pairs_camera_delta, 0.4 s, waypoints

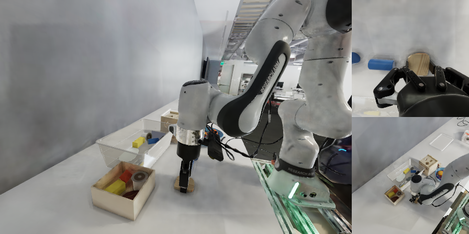R 31 231 487, -7 96 29, -20 27 -94, 59. Camera 366, 8 -96 -28

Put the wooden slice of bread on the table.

position x=+0 y=+0 z=+1 rotation rx=-0.3 ry=-0.3 rz=-0.4 grip=+28
